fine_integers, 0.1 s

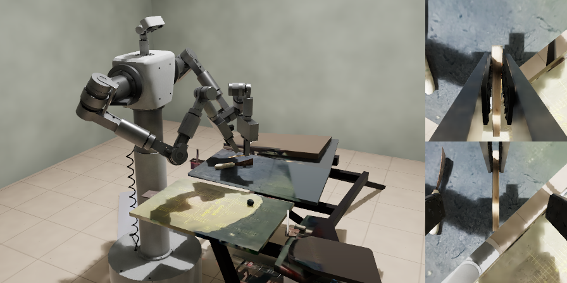R 410 72 184, 40 31 -86, 62 -79 0, 94. L 467 117 141, 0 0 -100, 62 -78 0, 8. Camera 956 -1672 876, -33 88 -34, 94 35 0
40999,7201,18428,-27181,-9367,-7375,9400,46663,11722,14140,-29670,-10303,9,751

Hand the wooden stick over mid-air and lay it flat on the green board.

40986,7266,13573,-27143,-9489,-7345,9386,46662,11722,14140,-29662,-10293,-7,0
